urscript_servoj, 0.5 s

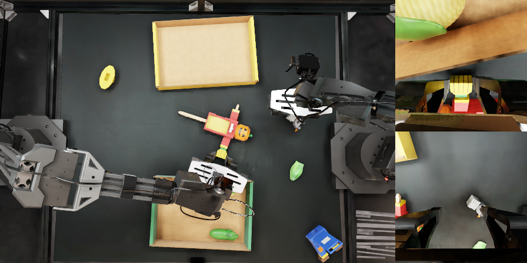R joints -28 -8 46 -1 51 68, 116 -243 55, -2 1 -100, -8 -100 -1, 67. L joints -12 42 -15 27 65 87, -10 -63 18, 36 -12 -92, 31 95 0, 28. Camera 1 3 847, 7 0 -100, 1 -100 0
servoj([-0.4839, -0.1352, 0.8019, -0.0111, 0.8950, 1.1787]) # right
rq_move(2) # right
servoj([-0.2038, 0.7259, -0.2630, 0.4660, 1.1342, 1.5127]) # left
rq_move(150) # left

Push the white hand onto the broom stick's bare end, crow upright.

servoj([-0.4377, -0.1947, 0.8664, -0.0867, 0.9030, 1.6298]) # right
rq_move(0) # right
rq_move(186) # left
